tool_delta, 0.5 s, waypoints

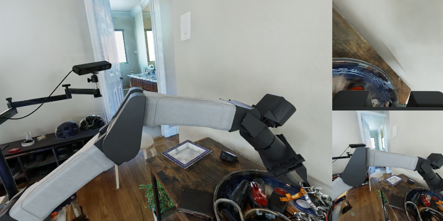R 311 323 321, 69 72 8, 71 -64 -27, 14. Camera 410, -2 31 95, 100 8 0

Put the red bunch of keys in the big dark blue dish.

R488497506500498500486
